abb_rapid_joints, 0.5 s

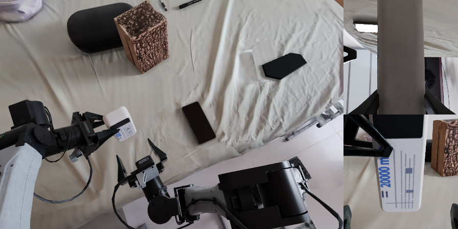R joints 76 126 55 70 70 3, 258 112 131, 99 11 0, 10 -99 -5, 97. L joints 0 99 74 -55 57 -102, 339 142 180, 10 -84 -53, 99 13 -1, 38. Camera 119 56 708, 32 -14 -94, -41 -91 0
T_ROB_R: MoveAbsJ [76.3,125.8,54.9,70.4,70.3,3.2], vmax, fine, tool0;
T_ROB_R: g_MoveTo 97.0;
T_ROB_L: MoveAbsJ [0.5,99.3,74.0,-55.0,57.5,-102.1], vmax, fine, tool0;
T_ROB_L: g_MoveTo 37.9;

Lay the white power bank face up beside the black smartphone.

T_ROB_R: MoveAbsJ [76.0,127.0,54.6,71.4,69.3,2.7], vmax, fine, tool0;
T_ROB_R: g_MoveTo 98.2;
T_ROB_L: MoveAbsJ [0.5,99.3,74.0,-55.1,57.5,-102.1], vmax, fine, tool0;
T_ROB_L: g_MoveTo 0.0;
